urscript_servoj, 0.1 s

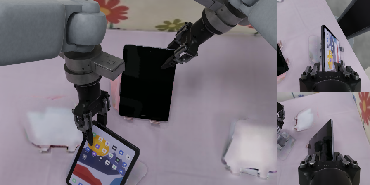R joints 23 74 -96 45 69 -9 -65, 600 -39 147, -13 55 -82, 98 -4 -18, 39. L joints -39 -70 113 -80 -55 4 67, 387 109 134, -43 -9 -90, -81 48 34, 43. Camera 95 -13 1017, 42 3 -90, 8 -100 0
servoj([0.4093, 1.2971, -1.6810, 0.7778, 1.2094, -0.1654, -1.1366]) # right
rq_move(158) # right
servoj([-0.6822, -1.2250, 1.9751, -1.4038, -0.9610, 0.0707, 1.1774]) # left
rq_move(147) # left

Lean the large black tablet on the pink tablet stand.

servoj([0.3502, 1.3610, -1.6819, 0.6266, 1.2032, -0.1326, -1.1824]) # right
rq_move(92) # right
servoj([-0.6969, -1.2242, 1.9726, -1.3989, -0.9623, 0.0701, 1.1898]) # left
rq_move(80) # left
